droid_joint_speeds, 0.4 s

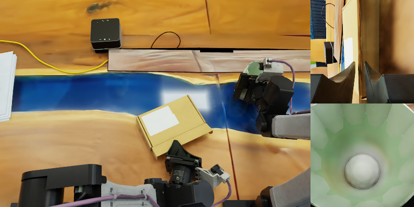R joints -5 99 30 46 -1 0, 413 -348 54, 92 -8 -39, -9 -100 -1, 86. L joints -84 117 55 22 -58 37, 193 -76 60, 88 -32 -34, -41 -17 -90, 14. Camera -7 1 729, 46 -1 -89, -1 -100 1

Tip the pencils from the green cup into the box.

[-0.01, -0.22, -0.16, -0.05, -0.01, -0.01, 0.00, -0.14, -0.03, 0.17, -0.38, -0.10, -0.19, 0.83]
